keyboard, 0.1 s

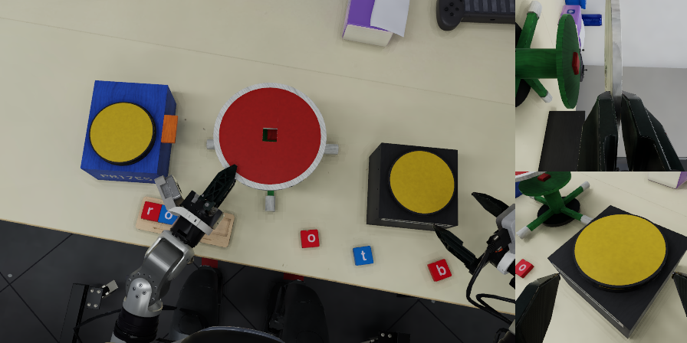R 314 705 105, -56 45 69, 81 11 58, 84. L -41 709 173, 58 0 81, -1 -100 0, 6. Camera 846, 0 97 24, 100 0 0

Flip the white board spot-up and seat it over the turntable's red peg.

L> d2 f3 w2 x6
